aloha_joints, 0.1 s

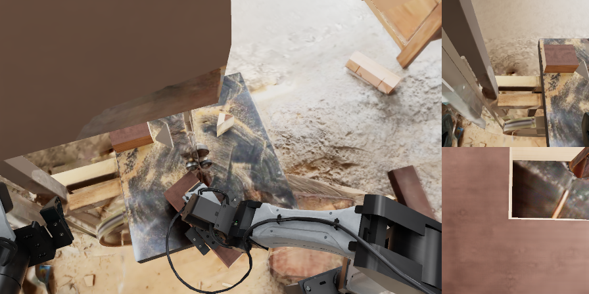R joints 53 97 50 -21 10 23, 235 11 33, 36 19 -91, 46 -89 -1, 98. L joints 20 51 66 -49 14 11, 270 303 320, 83 3 -56, 3 -100 -1, 98. Camera 61 39 812, 42 -13 -90, -30 -95 0
[0.341, 0.897, 1.150, -0.862, 0.250, 0.190, 1.00, 0.918, 1.686, 0.867, -0.371, 0.168, 0.410, 1.00]

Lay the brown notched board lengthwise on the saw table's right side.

[0.341, 0.897, 1.150, -0.862, 0.250, 0.190, 1.00, 0.919, 1.686, 0.871, -0.378, 0.180, 0.418, 1.00]
